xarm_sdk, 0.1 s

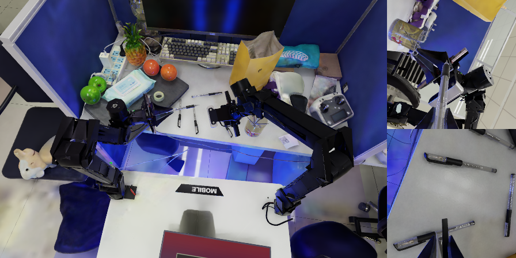R 299 -64 121, 23 43 -87, 87 31 38, 10. L 275 135 176, 33 -94 -1, 42 14 90, 8. Camera -176 14 894, 47 3 -88, 9 -100 1
right.set_servo_cartesian([298.7, -64.4, 121.5, 156.4, -17.7, 117.3])
right.set_gripper_position(92)
left.set_servo_cartesian([275.4, 135.2, 175.8, 90.4, 26.3, 19.5])
left.set_gripper_position(79)

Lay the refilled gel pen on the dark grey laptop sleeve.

right.set_servo_cartesian([295.1, -69.1, 84.6, 167.4, -19.3, 113.8])
right.set_gripper_position(0)
left.set_servo_cartesian([275.6, 135.2, 177.3, 90.1, -7.0, 19.5])
left.set_gripper_position(0)
